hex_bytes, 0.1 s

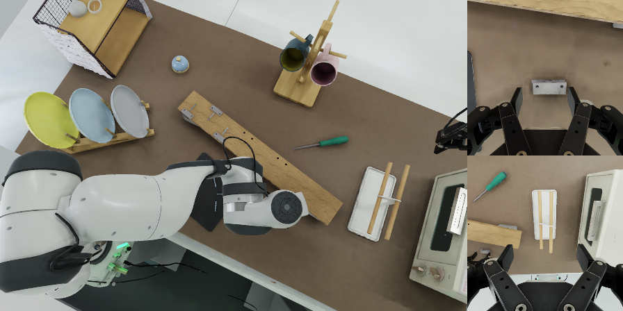R 490 598 148, 2 100 -7, 91 -5 -41, 88. L 108 948 44, -2 100 0, 86 2 -52, 63. Camera 979, 0 97 25, 100 0 0

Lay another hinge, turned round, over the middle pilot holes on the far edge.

8008008008008008000007FF80180E800800800499
